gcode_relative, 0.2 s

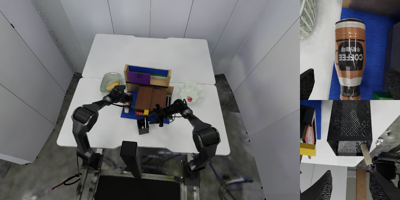R 248 -35 172, -13 72 -68, -97 -23 -5, 43. L 418 167 99, 44 -9 -90, 9 -99 14, 90. Camera -158 -44 1065, 52 3 -85, 9 -100 3

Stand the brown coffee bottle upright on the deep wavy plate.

T1 G91 G1 X0.0 Y0.0 Z0.0 A0.2 B0.0 C0.0 S43.7
T2 G91 G1 X7.1 Y-2.0 Z-16.9 A-0.2 B0.0 C0.1 S89.7
